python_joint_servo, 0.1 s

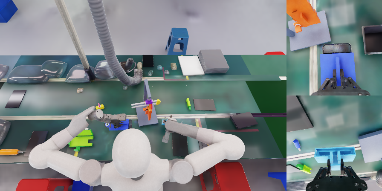R joints 113 67 -129 -129 -34 -3 66, 389 -255 97, 45 -12 -88, 25 97 0, 20. L joints -90 66 89 -118 -42 35 -54, 353 111 175, 10 -56 -82, -99 3 -14, 8. Camera -97 -16 1244, 55 -3 -84, -4 -100 2
right.servo_j([1.973, 1.171, -2.248, -2.256, -0.599, -0.060, 1.144])
right.gripper.move(0.020)
left.servo_j([-1.573, 1.157, 1.549, -2.060, -0.740, 0.614, -0.943])
left.gripper.move(0.008)

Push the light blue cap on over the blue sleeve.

right.servo_j([2.059, 1.250, -2.229, -2.358, -0.626, -0.315, 1.068])
right.gripper.move(0.000)
left.gripper.move(0.000)
